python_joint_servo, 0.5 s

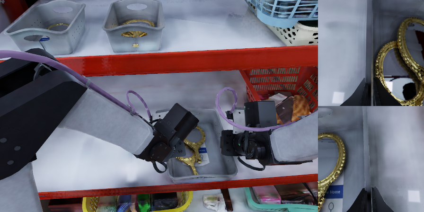R joints 4 89 25 16 -8 5, 336 -183 52, 66 18 -73, 10 -98 -15, 4. L joints -47 103 47 -1 -25 -48, 319 -2 52, 64 -6 -76, 10 -98 15, 4. Camera -81 -11 566, 74 5 -67, 5 -100 -3
right.servo_j([0.074, 1.545, 0.437, 0.278, -0.135, 0.080])
right.gripper.move(0.004)
left.servo_j([-0.815, 1.806, 0.822, -0.023, -0.444, -0.837])
left.gripper.move(0.004)

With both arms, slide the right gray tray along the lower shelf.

right.servo_j([0.543, 1.613, 0.541, 0.234, 0.220, 0.454])
right.gripper.move(0.000)
left.servo_j([-0.501, 1.501, 0.478, 0.125, -0.238, -0.498])
left.gripper.move(0.000)
